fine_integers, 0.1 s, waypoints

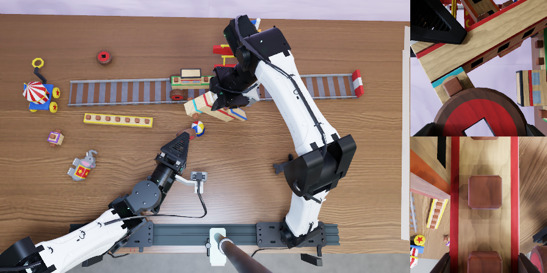R 334 -18 222, -14 47 -87, -96 -28 0, 31. L 239 55 200, 89 -46 -4, -2 5 -100, 51. Camera 40 21 912, 28 -2 -96, 0 -100 2
33405,-1799,22166,-22173,16691,5828,3125,23893,5541,20035,-9356,16009,-15072,5098

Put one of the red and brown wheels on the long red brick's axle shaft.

33322,-1816,22216,-22130,16630,5760,0,24038,5088,20530,-9228,16158,-15198,1031
